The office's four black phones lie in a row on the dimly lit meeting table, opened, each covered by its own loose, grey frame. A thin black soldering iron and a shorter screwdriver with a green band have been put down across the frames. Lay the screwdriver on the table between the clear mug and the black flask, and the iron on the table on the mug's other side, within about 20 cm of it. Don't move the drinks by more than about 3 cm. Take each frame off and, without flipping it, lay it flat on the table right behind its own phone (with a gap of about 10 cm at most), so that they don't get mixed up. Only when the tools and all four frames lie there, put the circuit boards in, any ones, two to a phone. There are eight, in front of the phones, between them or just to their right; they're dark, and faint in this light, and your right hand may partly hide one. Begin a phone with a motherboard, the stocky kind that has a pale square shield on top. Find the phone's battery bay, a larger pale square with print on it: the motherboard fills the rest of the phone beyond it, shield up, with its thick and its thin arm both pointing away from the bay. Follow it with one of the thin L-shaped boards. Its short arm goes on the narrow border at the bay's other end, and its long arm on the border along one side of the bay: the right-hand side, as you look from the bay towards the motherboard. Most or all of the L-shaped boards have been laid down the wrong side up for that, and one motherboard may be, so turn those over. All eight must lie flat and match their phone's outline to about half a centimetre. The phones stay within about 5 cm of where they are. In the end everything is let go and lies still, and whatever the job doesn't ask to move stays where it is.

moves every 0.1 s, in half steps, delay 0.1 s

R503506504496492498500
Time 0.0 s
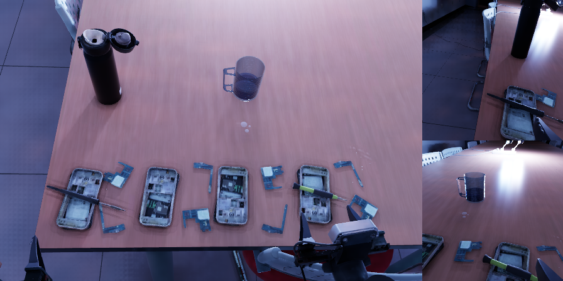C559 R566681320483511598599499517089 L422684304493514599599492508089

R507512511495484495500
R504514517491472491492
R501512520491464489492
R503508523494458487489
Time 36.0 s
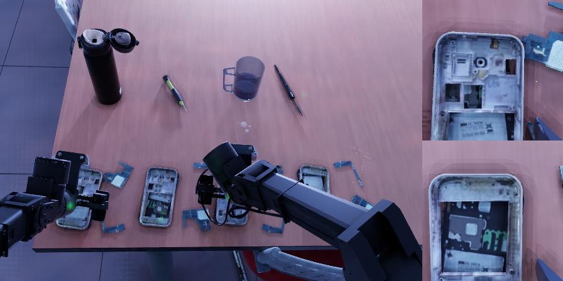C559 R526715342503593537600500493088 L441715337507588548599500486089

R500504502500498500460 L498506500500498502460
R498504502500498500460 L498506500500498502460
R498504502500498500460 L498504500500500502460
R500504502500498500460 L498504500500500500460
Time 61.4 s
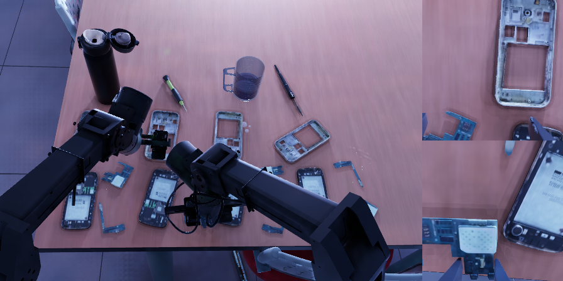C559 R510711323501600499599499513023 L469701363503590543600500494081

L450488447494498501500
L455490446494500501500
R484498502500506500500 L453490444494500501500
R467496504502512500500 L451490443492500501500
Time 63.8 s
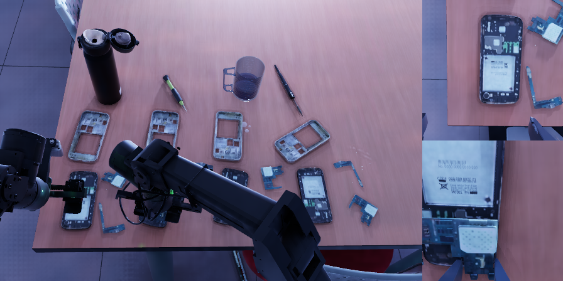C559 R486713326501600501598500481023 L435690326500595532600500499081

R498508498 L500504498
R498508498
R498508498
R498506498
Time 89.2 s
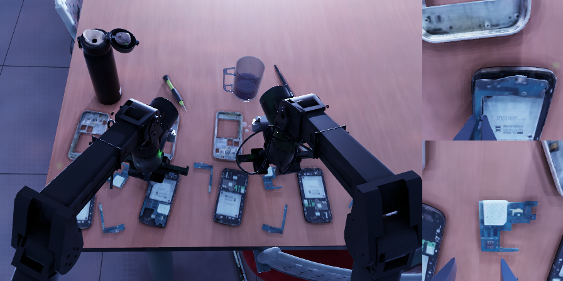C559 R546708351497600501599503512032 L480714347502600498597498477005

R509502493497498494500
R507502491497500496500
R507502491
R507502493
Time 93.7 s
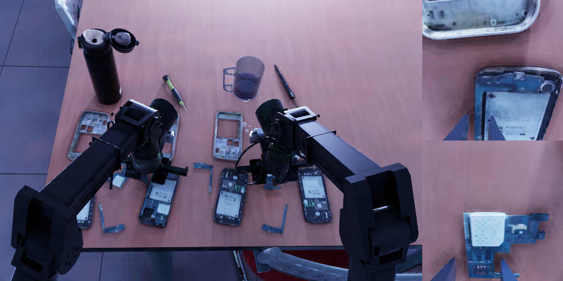C559 R547717350500600499599500513032 L479715346501600497598498479016

R499512504
R499512504
R499512504500500500469
R499512504500500500469
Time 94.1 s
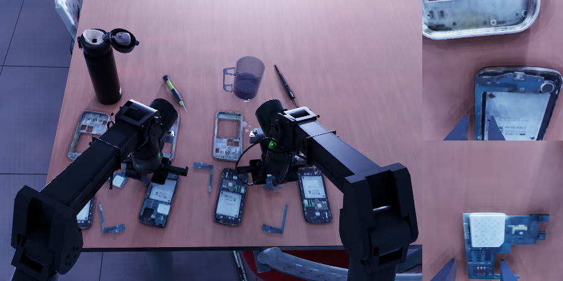C559 R547717350500600499599500513026 L479715346501600497598498479016

R502512502498500498481
R502512500498500498481
R502510500500500498481
R502494500
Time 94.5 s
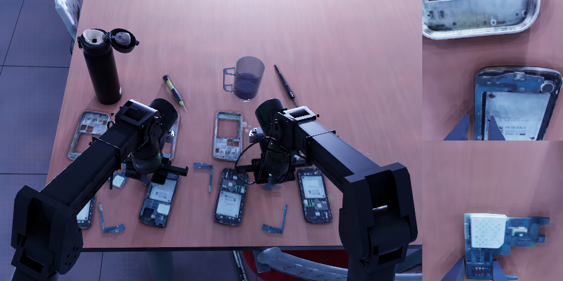C559 R547717350499600500599501513020 L479715346501600497598498479016

R502476500
R504462501
R500452500
R500464500
R500480500
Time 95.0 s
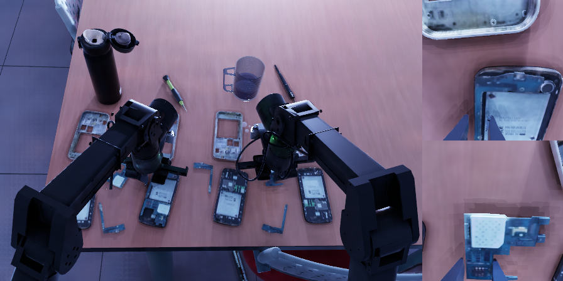C559 R547713350501600499599500513020 L479715346501600497598498479016

R500492500
R498492502
R498492502
R498492502
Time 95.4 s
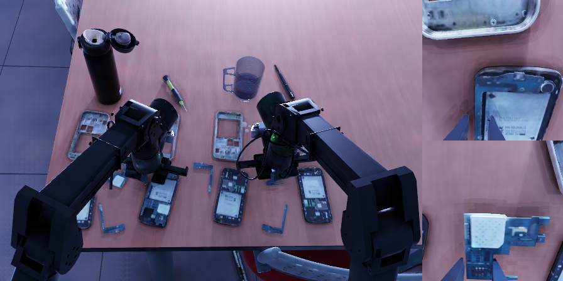C559 R547712350501600499599499513020 L479715346501600497598498479016

R500494500
R500496500
hold
hold
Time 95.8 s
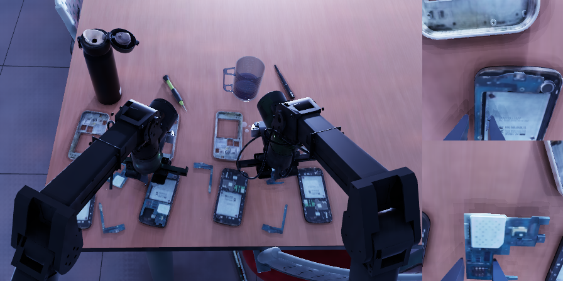C559 R547711350501600499599500513020 L479715346501600497598498479016

hold
R494498499500490502506 L500488500
R490498499500482500500 L500474500
R484498496500470500500 L497464494500502500500
R481498493500462500500 L494462487498506502500
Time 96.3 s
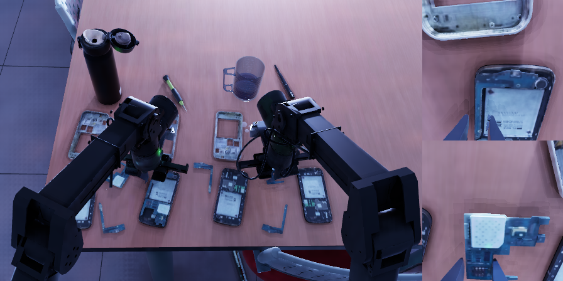C559 R547711350501600499598500520020 L479712347502600498598498479016

R479498493500456500500 L489468478498520502500
R479496493500454500500 L485476472500532500500
R476496495500452500500 L480488465502540500500
R476496495500452500500 L480494467504544499500
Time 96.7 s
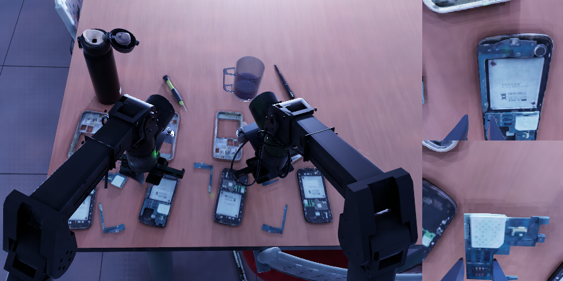C559 R543710349500600499590500544020 L477708342500600495595498467016

R476498495500452500500 L480494469506544499506
R479500493500454500500 L479494471504546499506
R477500493498454500500 L479496471504546501505
R477500493498454500500 L478496469504546501500
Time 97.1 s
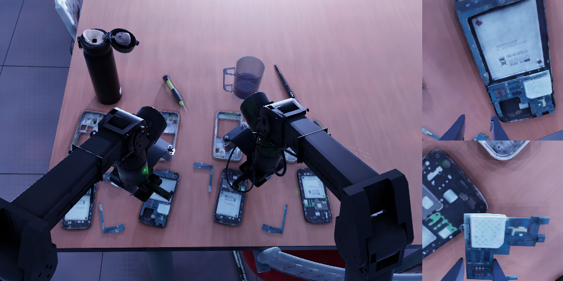C559 R539709348500600500574500567020 L473708335501600495582497443021

R477502493500452500500 L478496469504546501500
R477504491498452500500 L478496469504546499500
R477504491498452500500 L478498469504546499505
R477504491498454500500 L478498469504546501505
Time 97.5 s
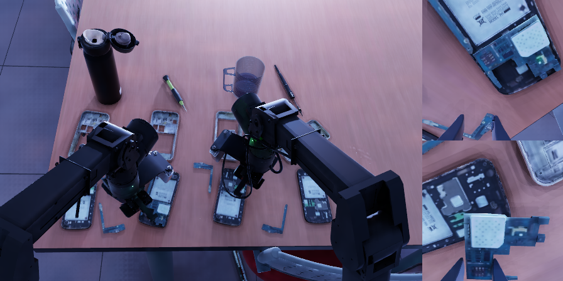C559 R535708348500600501552500585020 L469708328500600496564497423023

R479506493498456500500 L478498471506544501500
R481508493498458500500 L479498471504542501500
R487508494498472500500 L488498484504528501500
R489508495498480500500 L489498489502522500500
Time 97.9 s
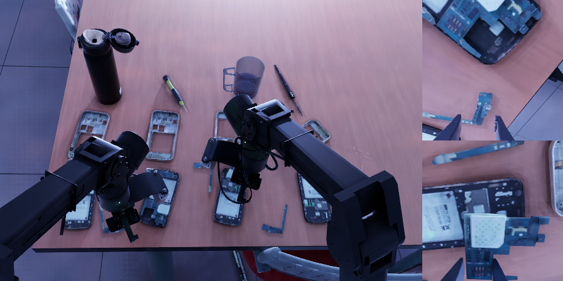C559 R532708347500600501529499596020 L465708322499600497543498410027

R488510496498482500500 L490498487502520500500
R488514496498482500500 L491498489502514500500
R490518497498482500500 L496498498502506500500
R494520497500488500500
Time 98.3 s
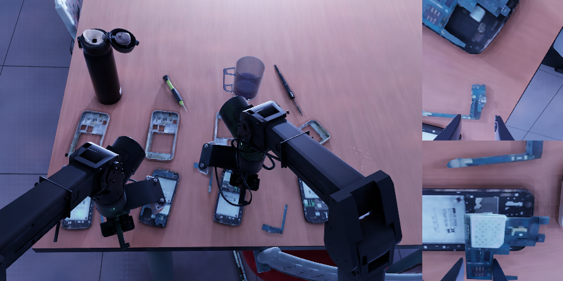C559 R531709346500600500519500598020 L464708320499600498534498406027

R496524498498494500500
R496524498
R496524499
R496520498
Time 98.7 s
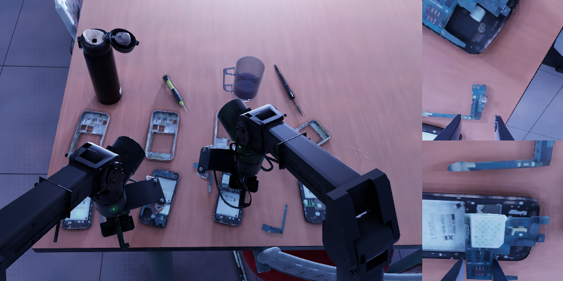C559 R530712346500600500516500599020 L464708320499600498533498406027

R496514498
R499510496
R499510496
R498508498
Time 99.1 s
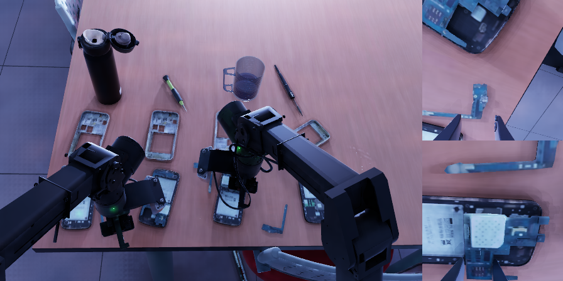C559 R530713346500600500516500599020 L464708321499600498533499406027

R498506498
R498504498
hold
hold
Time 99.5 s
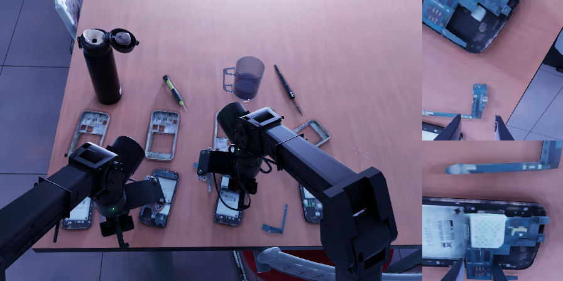C559 R530714346500600500515500599020 L464708321499600498533499406027

hold
R498506500
R498508500
R498510500
R500510500
R500506502
hold
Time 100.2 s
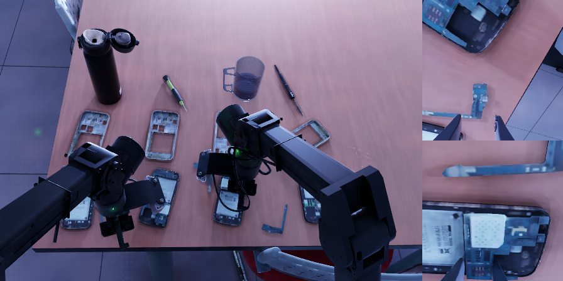C559 R530716346500600500515500599020 L464708321499600498533499406027

hold
hold
hold
R500500500502500500514
R500500502502500500511
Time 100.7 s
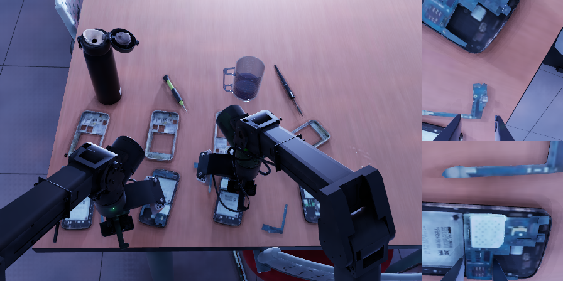C559 R530716346500600499515500599022 L464708321499600498533499406027

R500498500500500498507
hold
hold
hold
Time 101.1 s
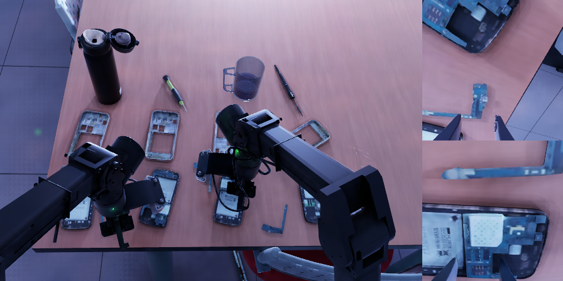C559 R530716346500600500515500599031 L464708321499600498533499406027

hold
hold
hold
hold
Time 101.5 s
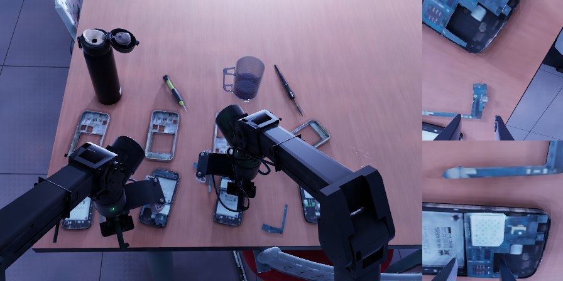C559 R530716346501600500515500599031 L464708321499600498533499406027

R500488500
R500476500
R502464498500504500500
R502456496502508502500
R507464491502520502500
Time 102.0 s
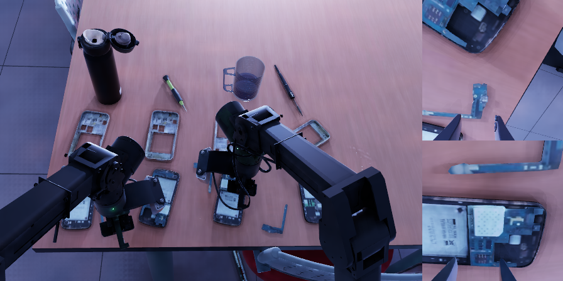C559 R530712346501600499516501599031 L464708321499600498533499406027

R510478487500532502500
R514492482500540500505
R517496478500544500505
R516496482502546502506
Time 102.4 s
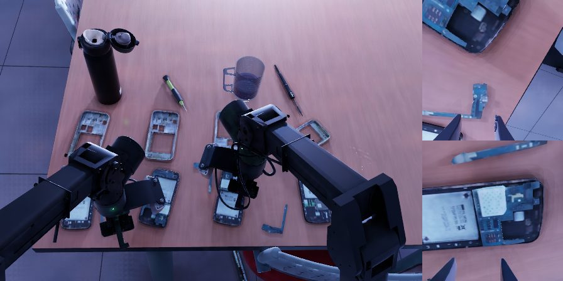C559 R532708343501600499533501594033 L464708321499600498533499406027

R516496486502548502500
R516498486502548502505
R514498484502546502500
R514498484502546502505
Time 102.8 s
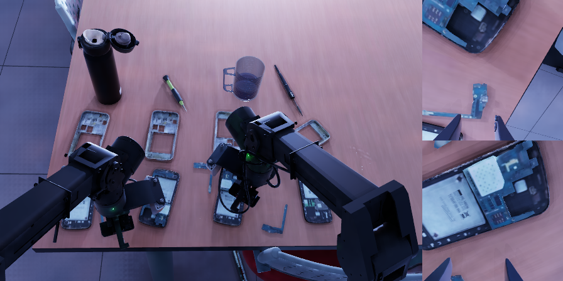C559 R535708339501600499558500582040 L464708321499600498533499406027

R514498484502546502500
R514498484502548502505
R514498484502548502500
R514498484502548502505
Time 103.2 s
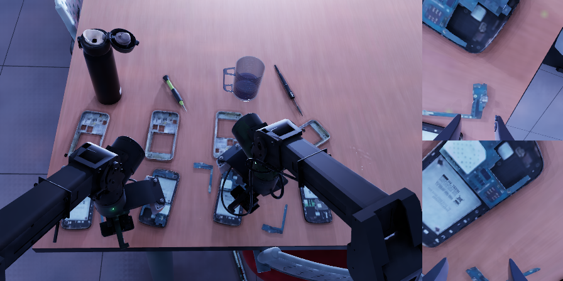C559 R538708335502600499578500563045 L464708321499600498533499406027

R514498484502546502500
R514498484502546502505
R514498484502546502500
R514498484502548502505
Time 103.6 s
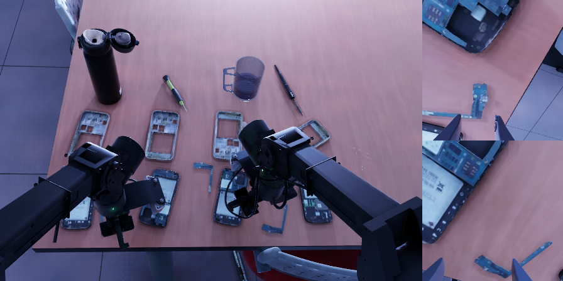C559 R540708331502600498592499539051 L464708321499600498533499406027

R514498486502548502500
R514500484502546502500
R514500484502546502500
R514498484502546502505
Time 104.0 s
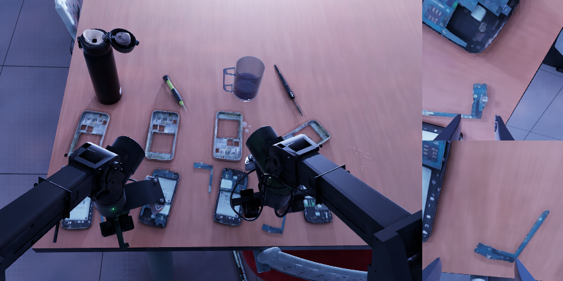C559 R543708327502600498599499512054 L464708321499600498533499406027

R512498485502544502505
R507500491502532502500
R507500493502526502500
R507500493502526502500
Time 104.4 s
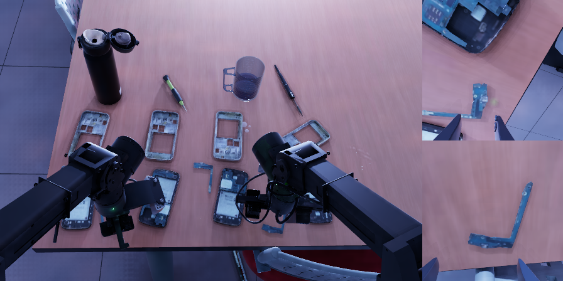C559 R546708324501600499599498489059 L464708321499600498533499406027

R509500491502528502500
R507500491502528502505
R507500493502526502505
R504498497502516502500
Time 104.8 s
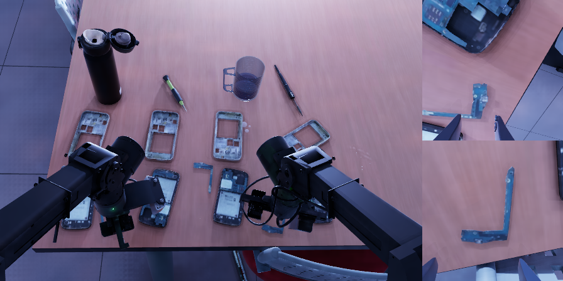C559 R547708322501600499597499474062 L464708321499600498533499406027

R502500500500508502500
hold
hold
hold
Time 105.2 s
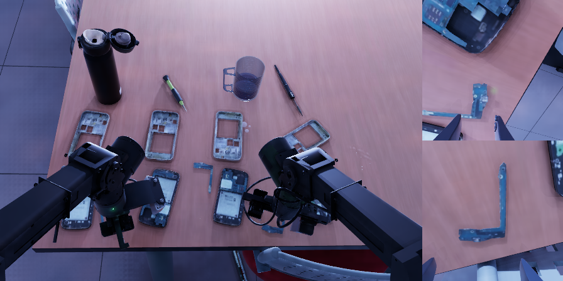C559 R548708322501600499595499469063 L464708321499600498533499406027

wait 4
R500520502
R500540502
R500548500
R500542502
R500532502
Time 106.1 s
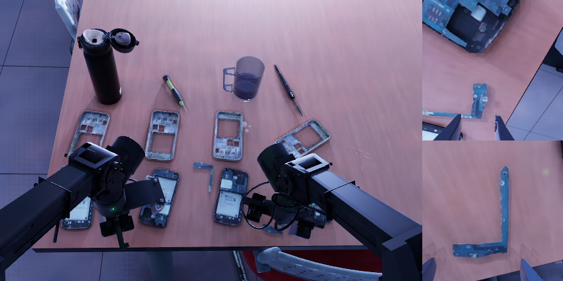C559 R548714322500600498595499469063 L464708321499600498533499406027

R500526502
R500518500
R500512500
R500512500
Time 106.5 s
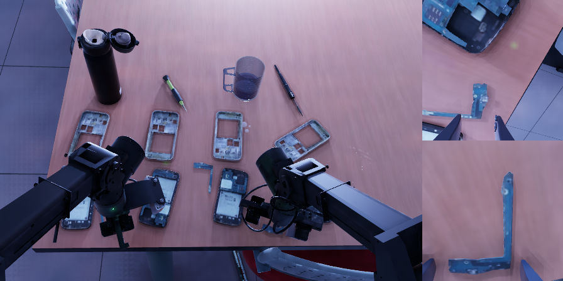C559 R548717322500600499595499469063 L464708321499600498533499406027

R500512500
R500512500502500500460
R500512500502500500460
R498512500500500500460
R500508498500500500460
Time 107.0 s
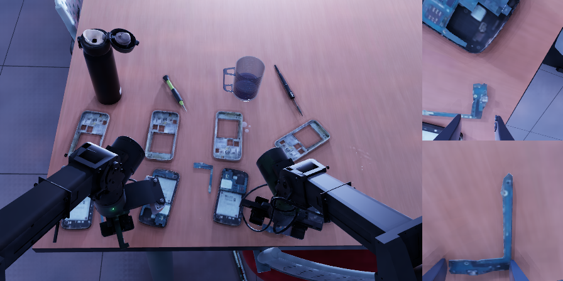C559 R548717323500600500595500468046 L464708321499600498533499406027

R500508498500500500460
R500508498500500500460
R500490498
R500474498
R500460498
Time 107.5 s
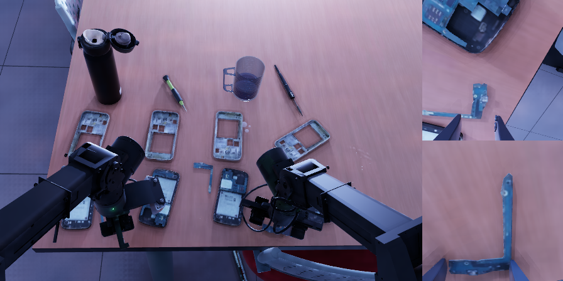C559 R548717322500600500595500468046 L464708321499600498533499406027

R502448498
R502464496
R503484494
R503494494
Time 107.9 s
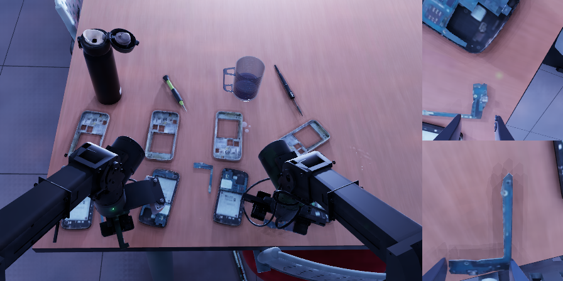C559 R548711323500600500595500468046 L464708321499600498533499406027

R501494496
R501494496
R502494498
R500494498
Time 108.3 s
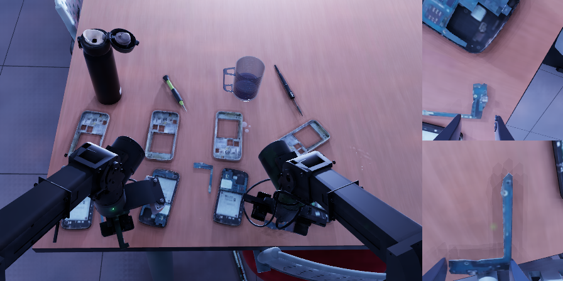C559 R548711322500600499595499468046 L464708321499600498533499406027

R500496500
hold
hold
hold
R477496505500498500506
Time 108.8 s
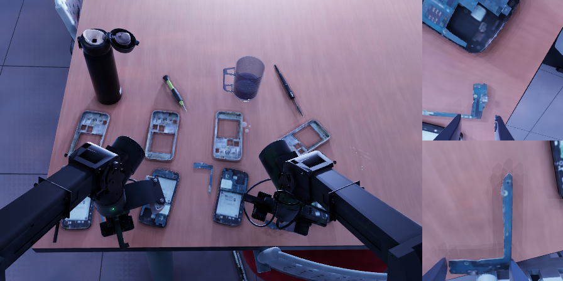C559 R548710322500600499595499468046 L464708321499600498533499406027

R454494510 L498500500
R434496512498496500500
R432498509496496499500
R440498509498496500500
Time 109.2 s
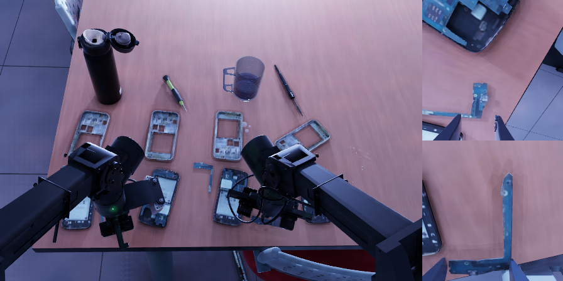C559 R539709325500600500596500471046 L464708320499600498533499406027

R451500508498496500500
R457504505
R465506504
R473508503498500500500
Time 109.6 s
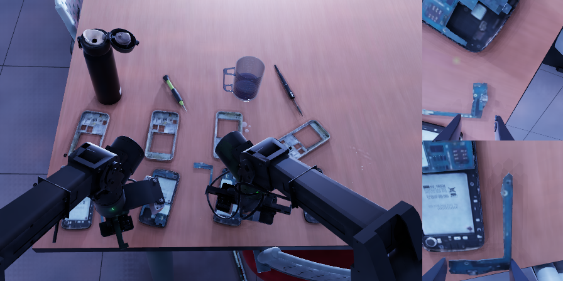C559 R529709326500600499596500474046 L464708320499600498533499406027

R479510503
R482510502498498500500
R488508502
R494510501
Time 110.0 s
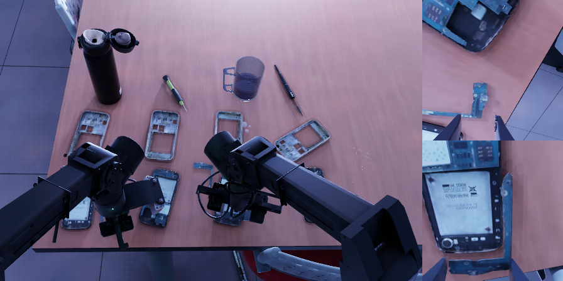C559 R525710327500600499597500474046 L464708320499600498533499406027

R498516500
R498520500
R498522500
R498516500
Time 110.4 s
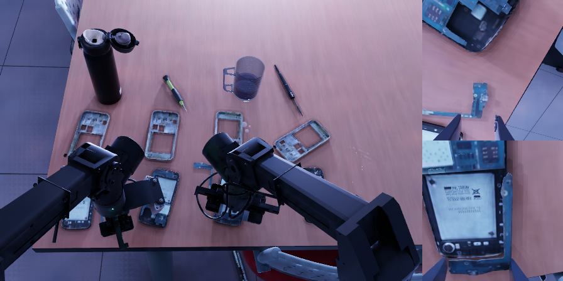C559 R524712327500600499597500475046 L464708320499600498533499406027

R498510500
R498506498
R500506498
R500506498
R500506498
R500506500
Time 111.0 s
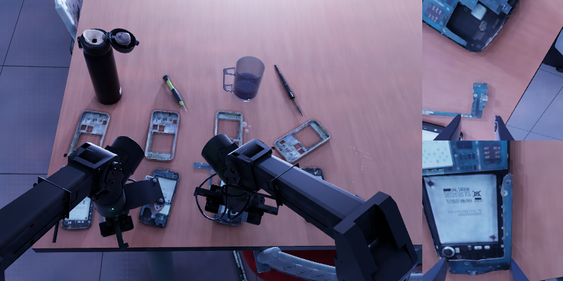C559 R524713327500600499597500475046 L464708320499600498533499406027

hold
hold
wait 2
R498504498
R499508496
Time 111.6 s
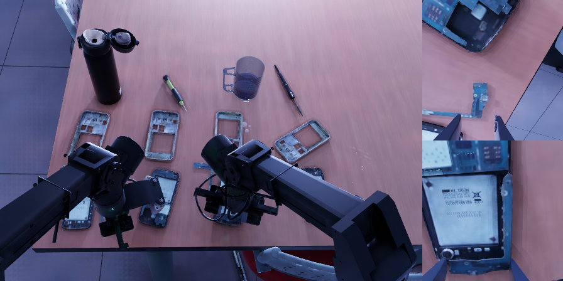C559 R524713327500600498597500475046 L464708320499600498533499406027

R499510496
R498510498
R498506500
hold
